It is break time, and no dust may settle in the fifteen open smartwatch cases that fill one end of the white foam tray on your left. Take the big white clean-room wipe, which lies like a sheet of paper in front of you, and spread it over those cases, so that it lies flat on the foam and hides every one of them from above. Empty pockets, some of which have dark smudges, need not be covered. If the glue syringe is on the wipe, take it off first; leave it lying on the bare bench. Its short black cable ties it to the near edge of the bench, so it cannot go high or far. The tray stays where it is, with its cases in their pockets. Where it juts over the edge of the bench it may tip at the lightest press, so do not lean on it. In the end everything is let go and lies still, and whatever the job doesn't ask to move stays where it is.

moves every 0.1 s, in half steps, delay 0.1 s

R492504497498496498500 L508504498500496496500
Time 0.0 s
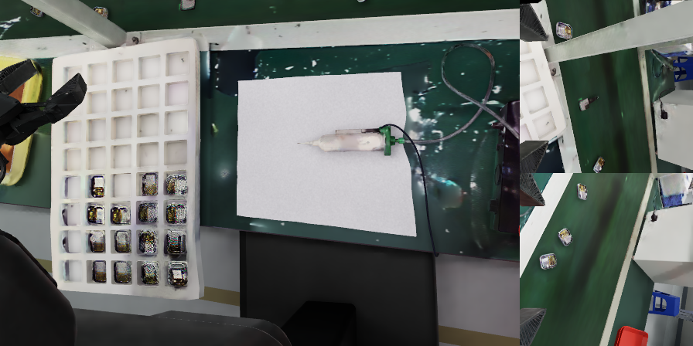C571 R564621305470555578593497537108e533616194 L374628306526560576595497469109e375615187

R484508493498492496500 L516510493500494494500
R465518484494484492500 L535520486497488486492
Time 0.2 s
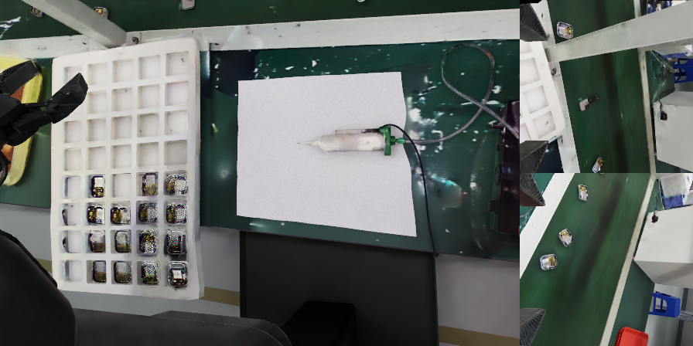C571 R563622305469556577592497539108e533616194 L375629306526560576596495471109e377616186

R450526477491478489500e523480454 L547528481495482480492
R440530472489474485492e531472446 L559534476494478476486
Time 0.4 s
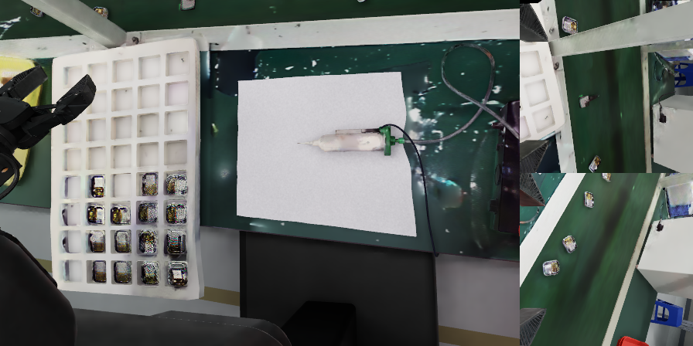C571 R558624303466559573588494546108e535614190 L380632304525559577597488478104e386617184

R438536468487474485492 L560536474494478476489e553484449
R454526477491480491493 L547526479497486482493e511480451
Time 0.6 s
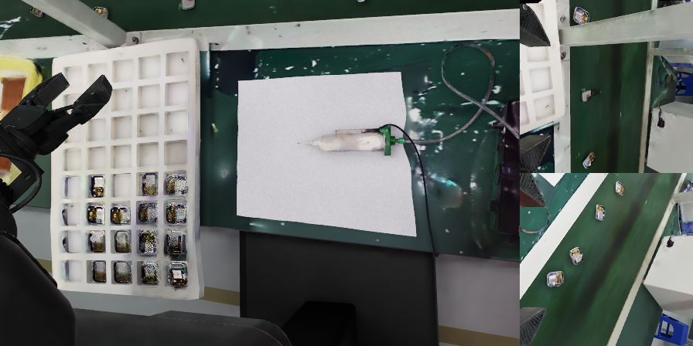C571 R553626301463563569585492553106e537613186 L385634302524558578597482484098e391616182

R455526479491480489492 L535528476495482484490
R444528473489476485495e532474472 L544536473493478480493
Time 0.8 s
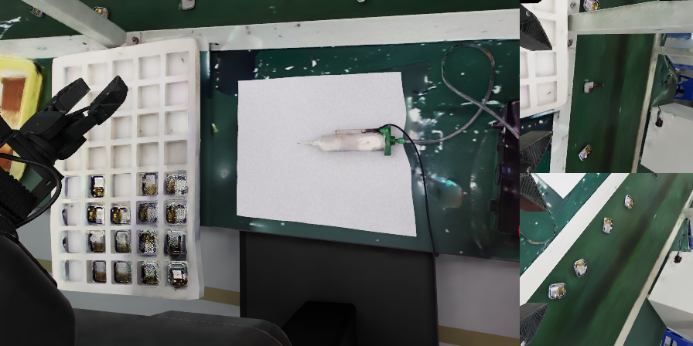C571 R549629299461566564581490558100e538611184 L390636301523557579596475490093e392614177

R450522477491480491500e529476476 L533534476493484484494
R454526477489480491495 L539534476493486484491
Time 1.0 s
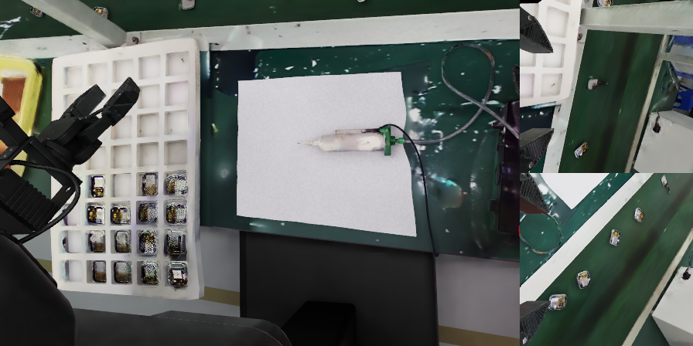C571 R542632296459571558574489566096e542608181 L394640298521557579595468498087e392611171

R446530473489476487500 L551534475493480480492e499464450
R453522479491478489500 L545532475493486484494e493470458
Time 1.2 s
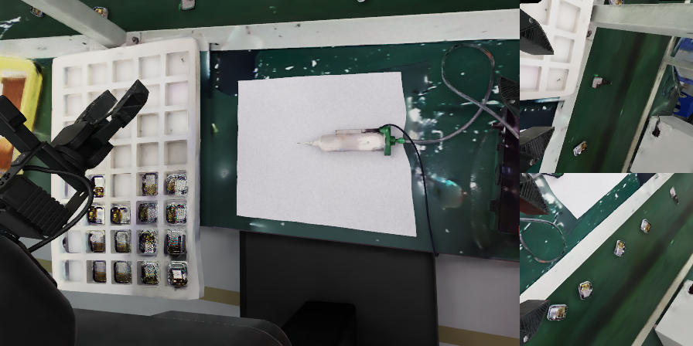C571 R539634295459574554570488570095e543607180 L397642297519557580593463504084e393609168

R452524477491478491494 L540530473489494491492
R444528473489476487495 L542528471486496493493
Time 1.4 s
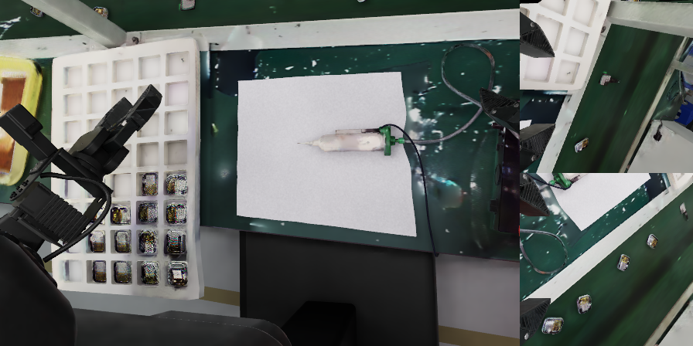C571 R534636293458577548564488576092e546605179 L402645295518558579591459509079e393606164

R452524477491480491500 L537518480488498493495e492496497
R450524477491478491494 L533512478484506499493e477510515
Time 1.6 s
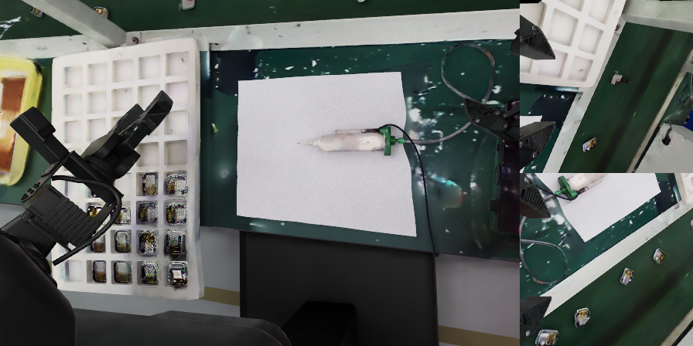C571 R529638291458580543558487581089e549603179 L406647292518562577590458513075e393606164

R446530471489476487495 L530516472476512506495
R452522477491480491500 L521504485484508505500
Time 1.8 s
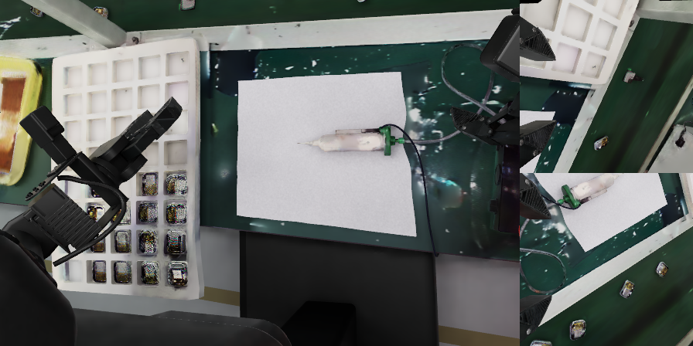C571 R525641289458583537551488585086e551602180 L409650289520568570590459513072e392607165

R450522477491478491495 L519500491484508505493
R444528473489474487500 L529508476474514506494e494540566
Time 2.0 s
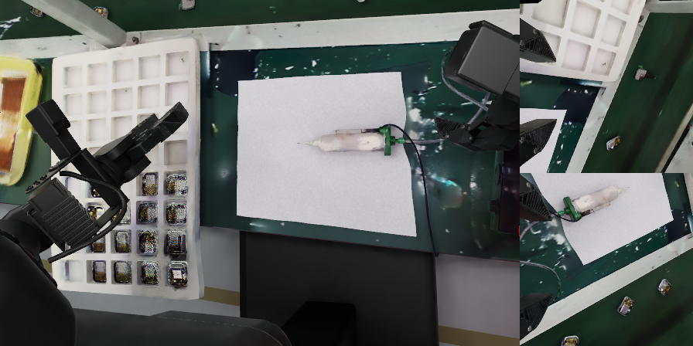C571 R519644286459586530543489590083e555600182 L413651285522575563592462513069e393611172

R453520479491480491500 L517504491484510505500e483528553
R453520479491480491494 L513508491484510507494
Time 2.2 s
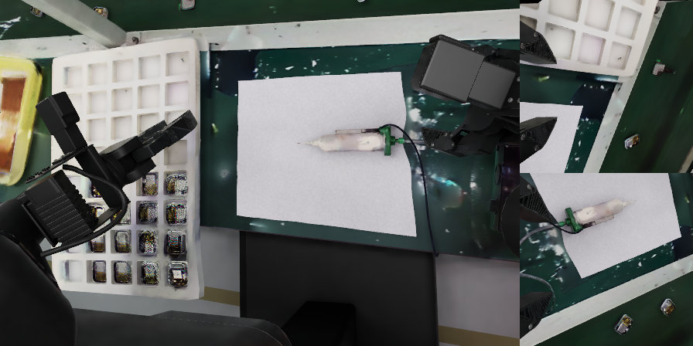C571 R515646284460588525537490593081e557599185 L415651284523578558593464512065e393614176

R444524475491476487495 L530512474474514506495
R453518481493478490500 L525506490482510503500e453514545
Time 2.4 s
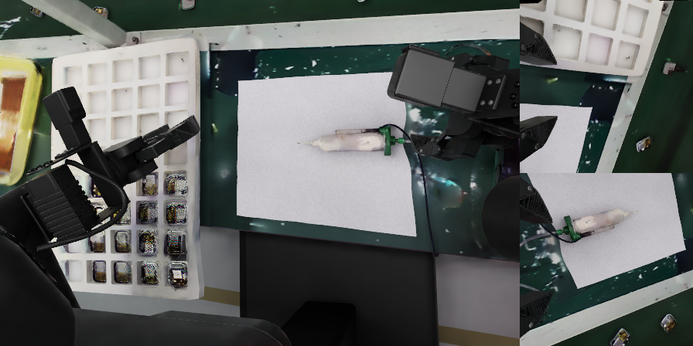C571 R509649281464591518528492596077e560598189 L417652281523584548594468511061e391617182

R451518481491478491494 L525510484480512505494e410502538
R449524479491476489495 L530514472474516508494
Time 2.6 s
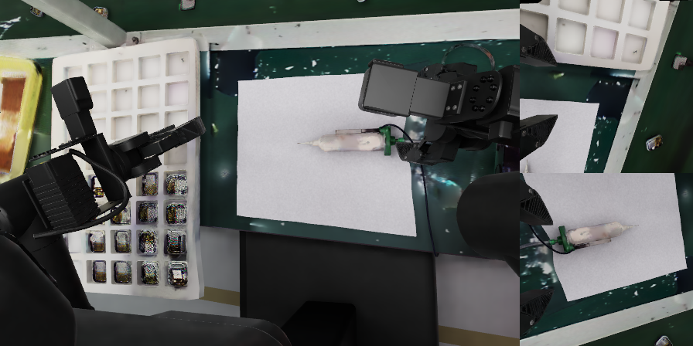C571 R506650279465592514523493597076e562598193 L419652280523587544595470510060e387617186

R453518481493480490500 L529512480480514505500
R463516484494484492500 L523512479482512505493
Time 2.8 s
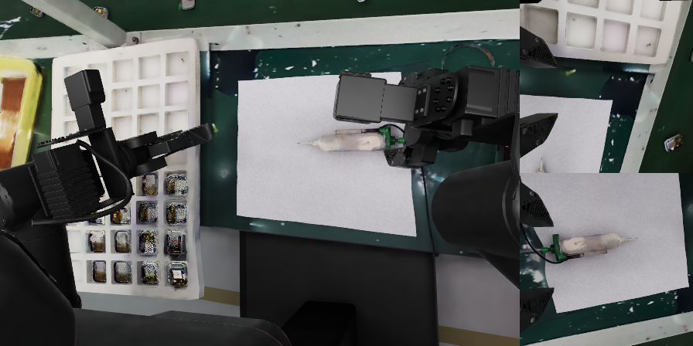C571 R501653277467594509515496599072e563598199 L422653278523591535596472508056e376616191

R465516486494484492500 L525510476480512505495
R469516490496484492500 L521510479482514507500e392454591
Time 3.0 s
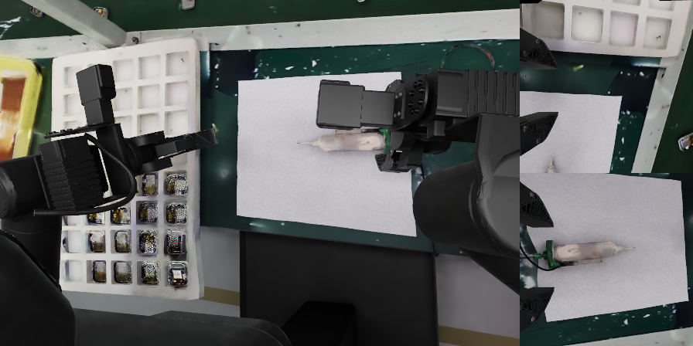C571 R497654275470595505509498600072e563599204 L424654275523593528596474507053e365613198

R478508493498490496500 L511508487488510507500e434466566
R486506495498494496500e508492532 L511506489490508505495
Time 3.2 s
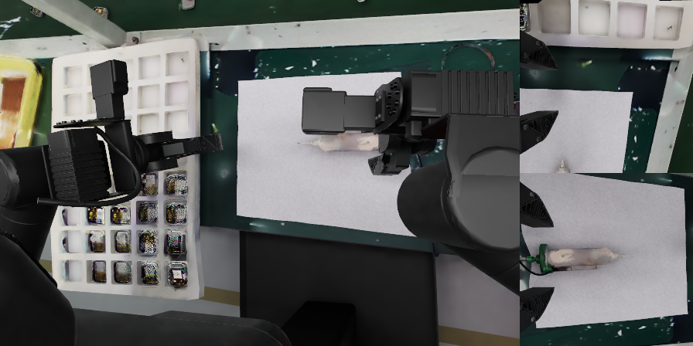C571 R495656274472596502504499600072e563599207 L426655273522595522597476505051e355609206

R490504497e510490531 L513506487488506503495
R492502501500494498500 L511506491490506505500e469474556
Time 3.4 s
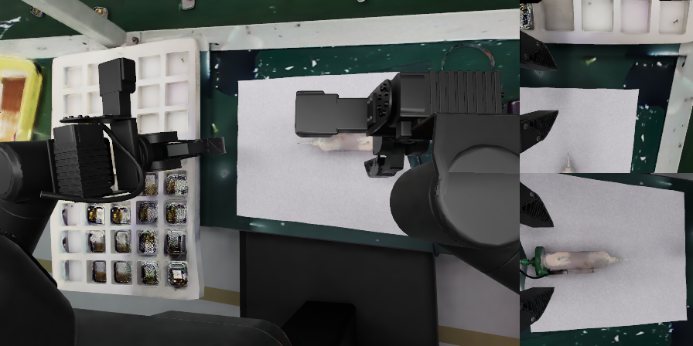C571 R493657274473596501503500600072e563599210 L428656272522596516597477503048e351607212

R492502499 L508504494492506504500e475476550
R496502498498498498500 L508502494494504502500
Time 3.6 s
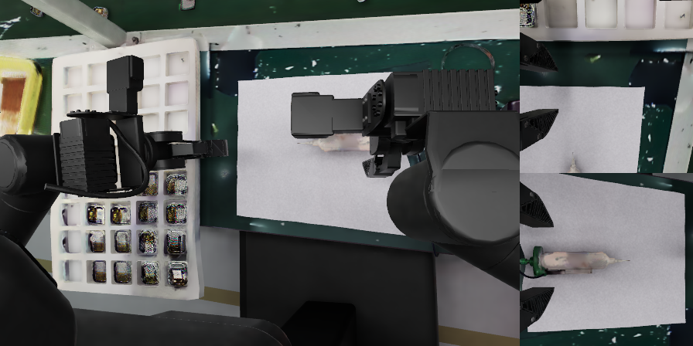C571 R493657274473596500501500600072e564598212 L428656271521597514598479502047e349605216

R496502498e505494520 L506502496496502502500
Re507490518 L506504496494502502500e488484531
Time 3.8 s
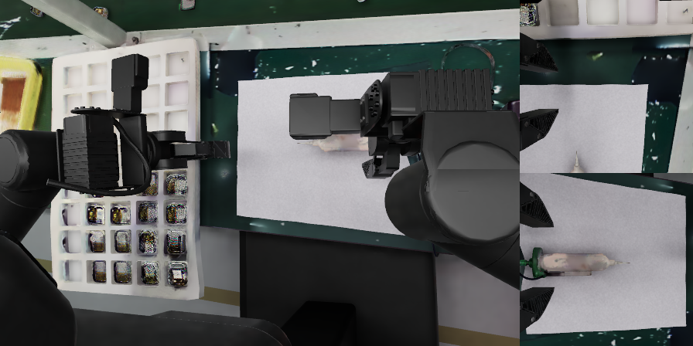C571 R492657273474596499501501600072e564598213 L429656270520597512598479501047e348604219

L506504496494504502500e486482535
L504504496494504502500
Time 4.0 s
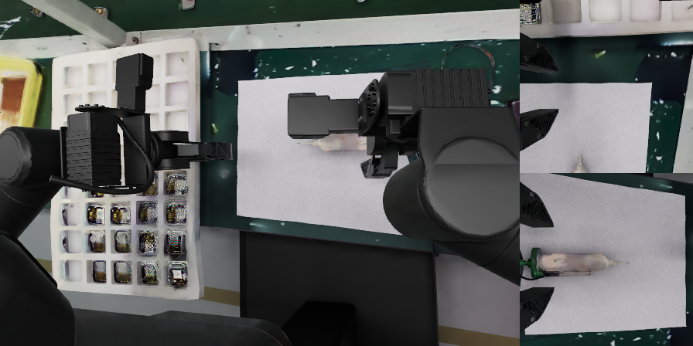C571 R492657273474597499501501600072e564598214 L430656269520598509598480501047e347603222

L504502498
Le495494510
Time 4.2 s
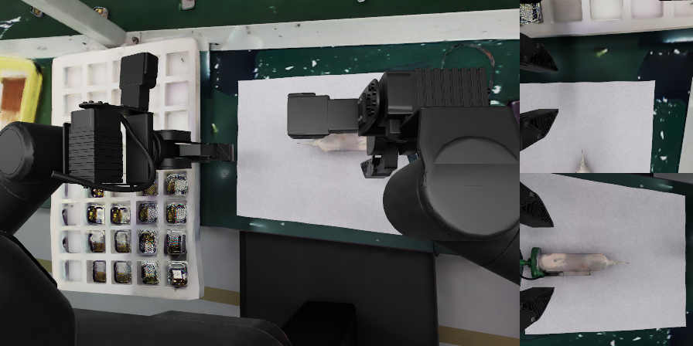C571 R492657273474597499501501600072e564597214 L430657269519598507598481500047e347602224

Le494492506
hold
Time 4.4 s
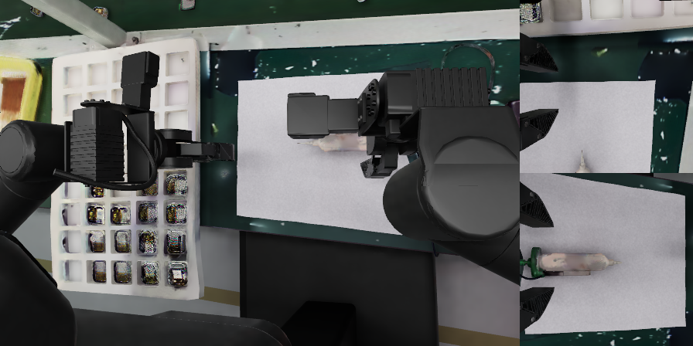C571 R492657273474597499501501600072e564597214 L430657269519598507598481500047e347602225

hold
hold
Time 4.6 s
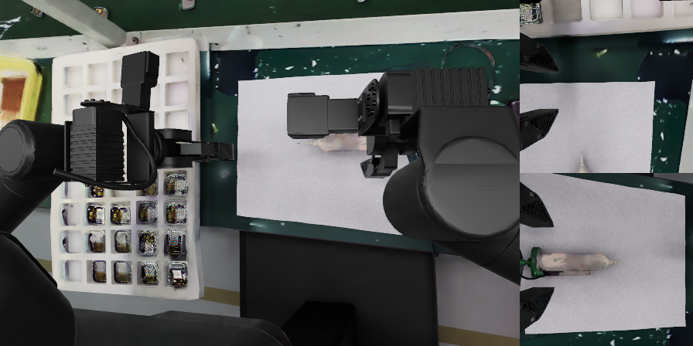C571 R492657273474597499501501600072e564597214 L430657269519598507598481500047e347601225

R496512500
R492524502
R486540501
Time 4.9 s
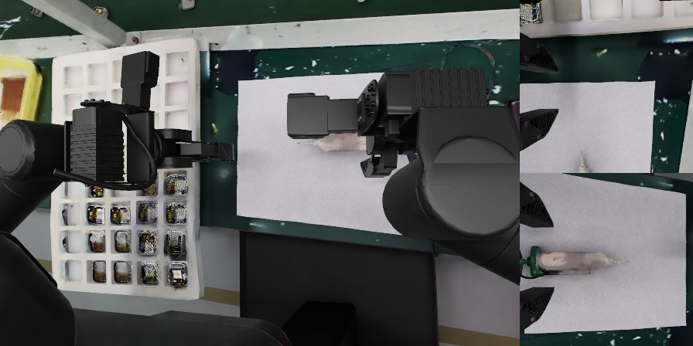C571 R492658274474597500501500600072e564598214 L430657269519598507598481500047e347601225

R484546501
R484544497
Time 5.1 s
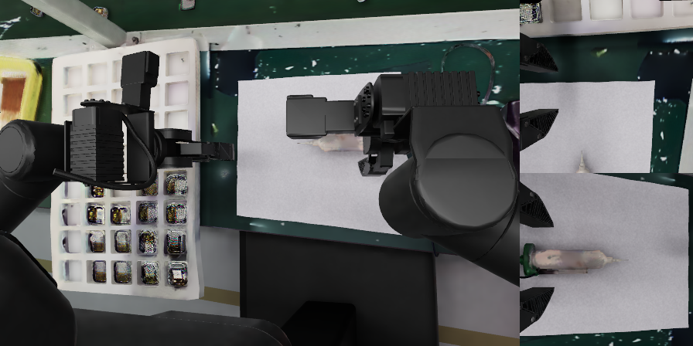C571 R490662274474597500501500600072e562599214 L430657269519598507598481500047e347601225

R490530497
R492524497500502500500
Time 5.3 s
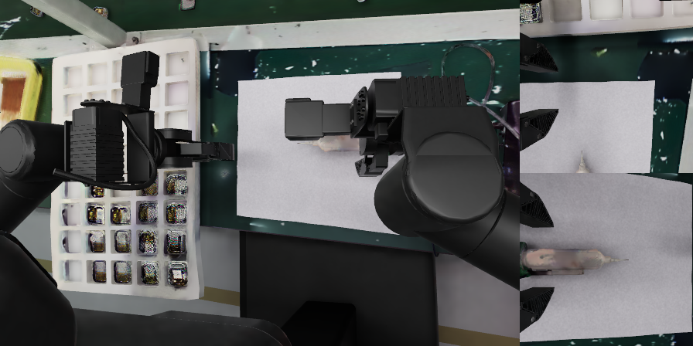C571 R489666274474597500501501600072e561601214 L431657269519598507598481500047e347601225

R494524498
R494524494
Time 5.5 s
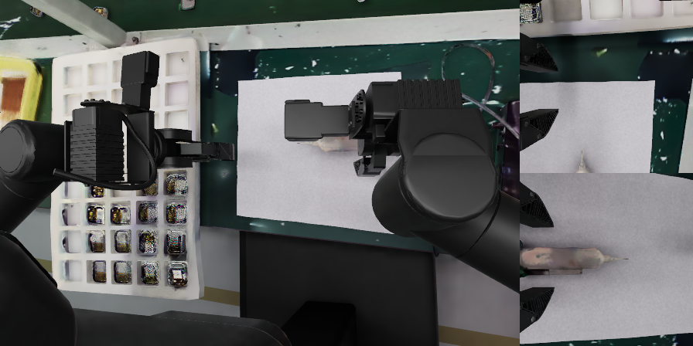C571 R488668275474597501502500600072e560602213 L431657269519598507598481500047e347601225

R494520496
R494516496
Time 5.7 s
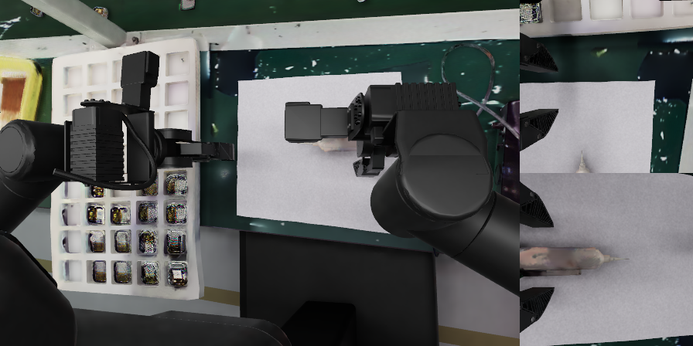C571 R488670275474597501502500600072e559603213 L430657269519598507598481500047e347601225

R494514496
R496510496
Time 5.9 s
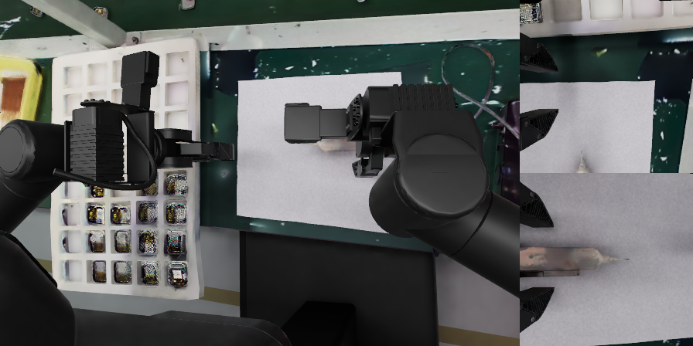C571 R487671275474597501502500600072e558603213 L430657269519598507598481500047e347601225

R496510496
R496512496
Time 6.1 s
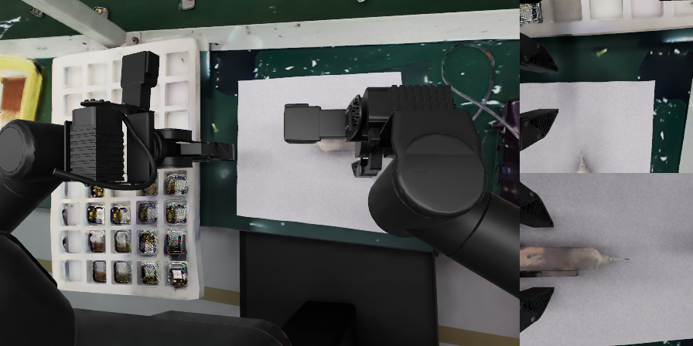C571 R487672275474597501502500600072e558603213 L430657269519598507598481500047e347601225

R496514494
R498508494498500500460
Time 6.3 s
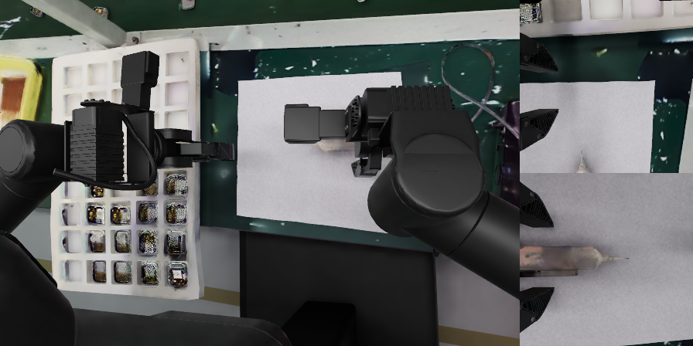C571 R487673275474597501502500600072e558604213 L430657269519598507598481500047e347601225

R498504496498500500460
R498502496498500500460
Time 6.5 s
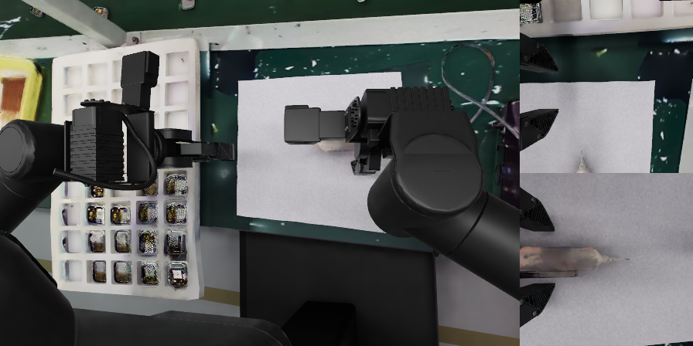C571 R487673275474597500502500600053e558604212 L430657269519598507598481500047e347601225

R498502498498500500460
R500502498500500500468
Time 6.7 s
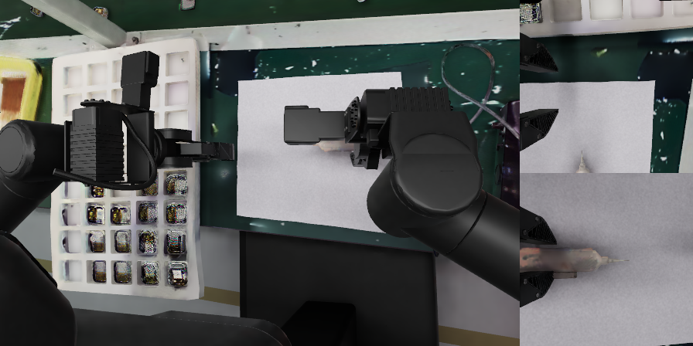C571 R487674274474597500502501600027e558604212 L430657269519598507598481500047e347601225

R500502500500500500474
R500500498500500500474
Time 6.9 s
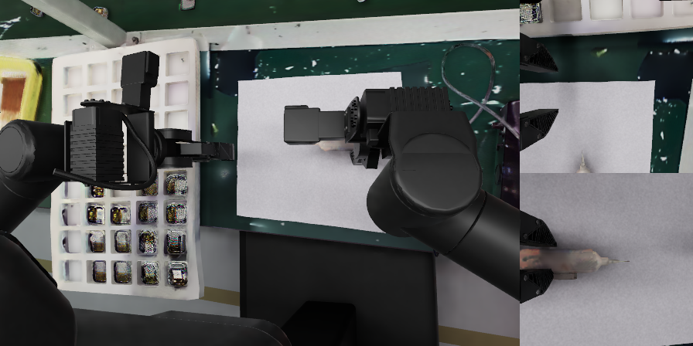C571 R487674274474597500502500600027e558604212 L430657269519598507598481500047e347601225

R500500498500500500474
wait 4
R500492500500496500490
R500484500500492500490
R508470501500480500490
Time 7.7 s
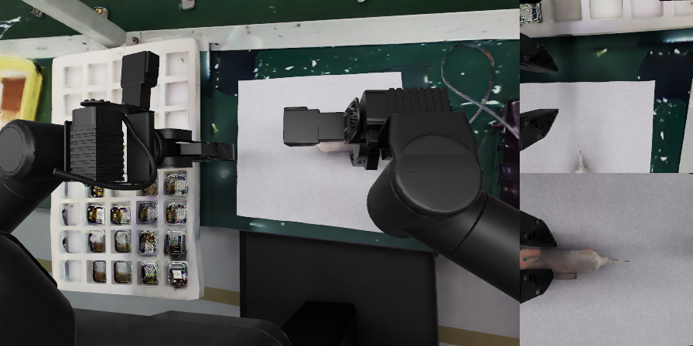C571 R487673274474597499499501600027e559603213 L430657269519598507598481500047e347601225

R514462499502472500490
R536468500504468500490
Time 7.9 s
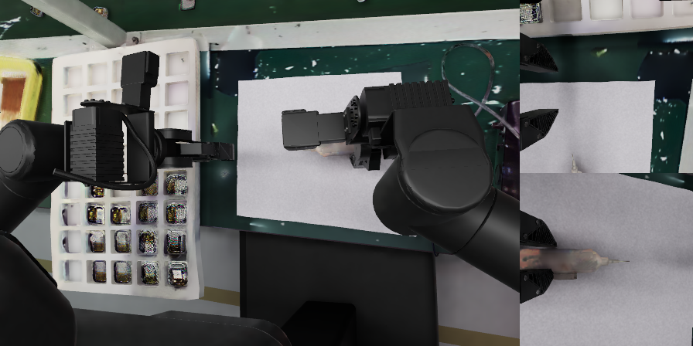C571 R487670273474596496492502600027e561601214 L430657269519598507598481500047e347601225

R548478491502464500490
R563492488502464498490
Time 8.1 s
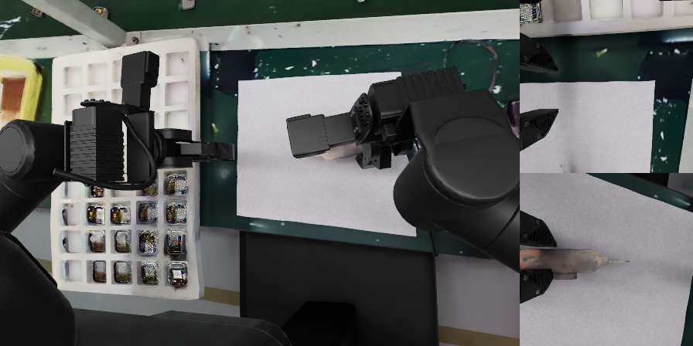C571 R490667272473596493479501598027e565596214 L430657269519598507598481500047e347601225

R567498486502462498490
R573502483502462496490
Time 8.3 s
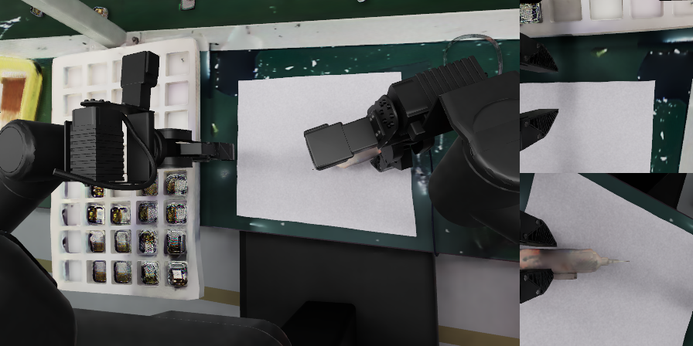C571 R497666269475596489461500592027e572587214 L430657269519598507598481500047e347601225

R573502483502464496490
R571502481500464498490
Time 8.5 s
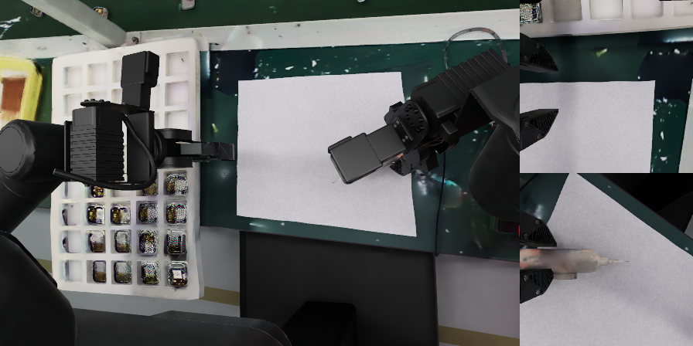C571 R503666267477596486449500586027e576580214 L430657269519598507598481500047e347601225

R571502481500464498490
R571502483502464498490
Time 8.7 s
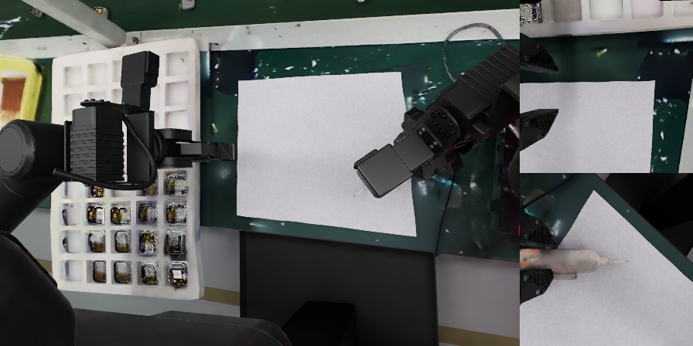C571 R510667265479596483437500578027e579573214 L430657269519598507598481500047e347601225

R563502484500466498490
R542502491500478498490e506482502
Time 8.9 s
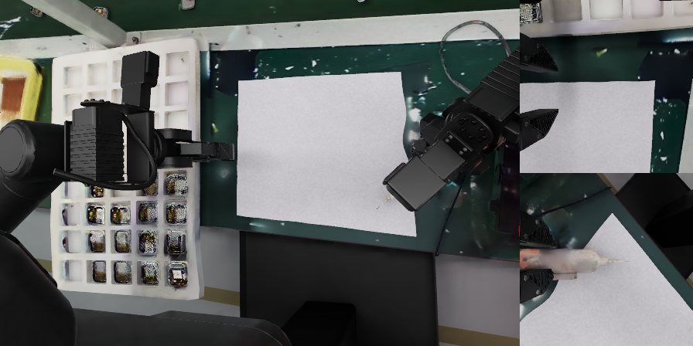C571 R516667262482596480427500569027e581569215 L430657269519598507598481500047e347601225

R532506498502480498490
R532512494500476500490
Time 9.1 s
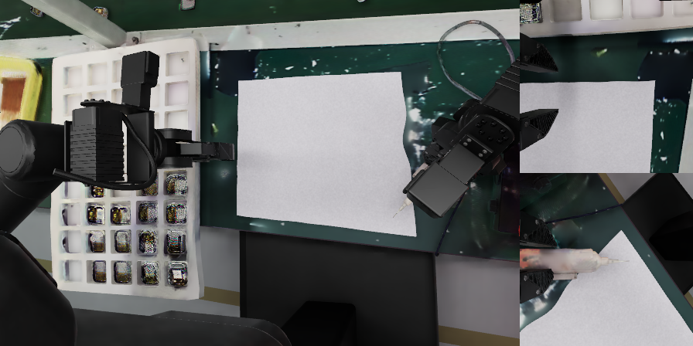C571 R519667261484597480422500563027e581568215 L430657269519598507598481500047e347601225

R530512496500480500490
R518514503502484500490
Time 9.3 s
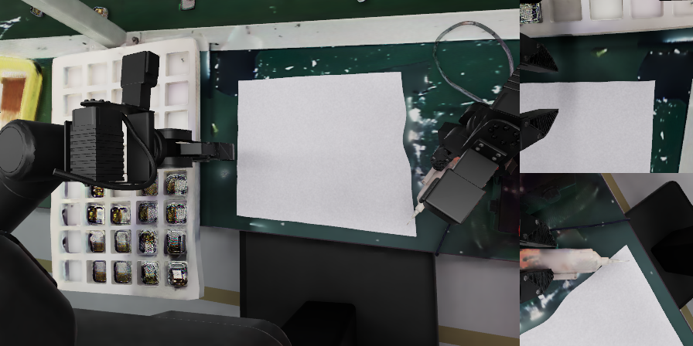C571 R522669260485596478418501557027e581569215 L430657269519598507598481500047e347601225

R508514503502486500490
R502514504500488500490
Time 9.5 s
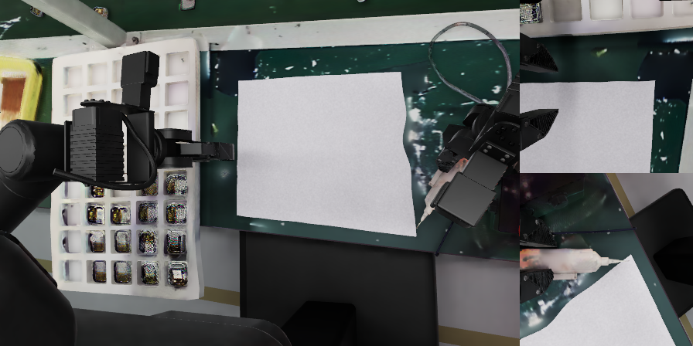C571 R523670260486596478415500553027e580570216 L430657269519598507598481500047e347601225

R502510504500490500490
R502510506502492500490
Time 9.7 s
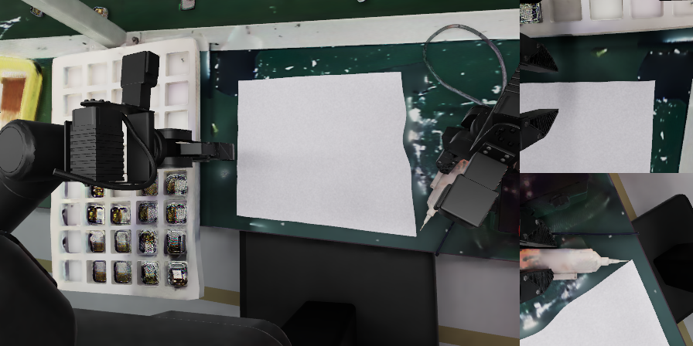C571 R523671260487596477413501549027e580572216 L430657269519598507598481500047e347601225

R502506506
R500506504500496500490
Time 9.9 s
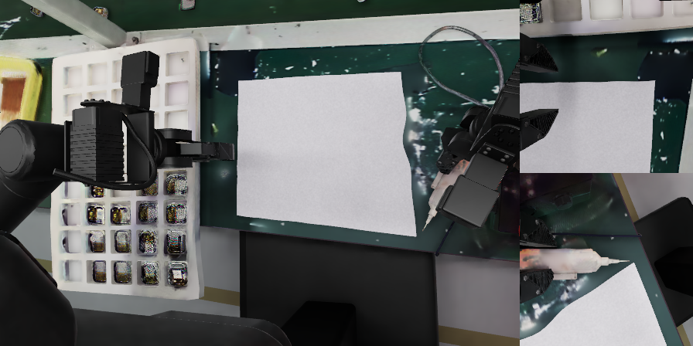C571 R524672260488597477412500547027e579574216 L430657269519598507598481500047e347601225

R500508504500494500490
R500508504500494500490
